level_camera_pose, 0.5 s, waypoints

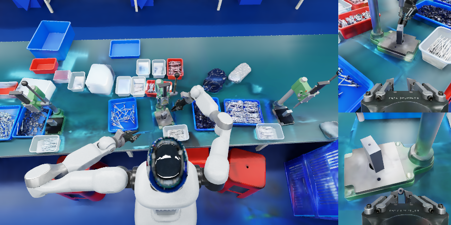R 53 1372 750, -60 80 -6, -11 0 99, 13. L -188 1270 509, 51 67 54, 73 0 -69, 27. Camera 1407, 2 88 47, 100 -2 0
R513843437440580494489500599013 L453818377551567554573500431027

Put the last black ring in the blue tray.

R530835435440580497494500600000 L453818377551567554573499431028
